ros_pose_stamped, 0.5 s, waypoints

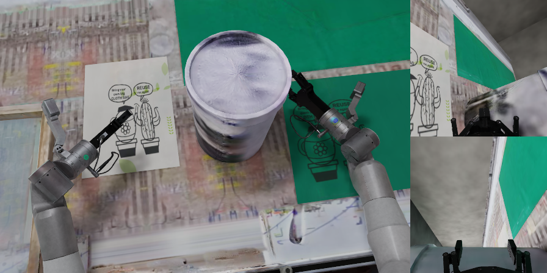R 677 -273 151, 86 50 -4, -3 -2 -100, 70. L 615 193 187, 73 -63 -27, -13 -52 85, 0. Camera 114 52 1071, 42 -6 -90, -13 -99 0
right_pose: {position: {x: 0.6773, y: -0.2725, z: 0.1513}, orientation: {x: -0.624, y: 0.360, z: -0.346, w: 0.600}}
right_gripper: {position: 0.0700}
left_pose: {position: {x: 0.6154, y: 0.1934, z: 0.1865}, orientation: {x: 0.784, y: 0.145, z: 0.380, w: 0.469}}
left_gripper: {position: 0.0000}

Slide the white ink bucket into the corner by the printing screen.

right_pose: {position: {x: 0.6773, y: -0.2726, z: 0.1512}, orientation: {x: -0.624, y: 0.360, z: -0.346, w: 0.601}}
left_pose: {position: {x: 0.6868, y: 0.0836, z: 0.1607}, orientation: {x: 0.664, y: 0.295, z: 0.312, w: 0.612}}
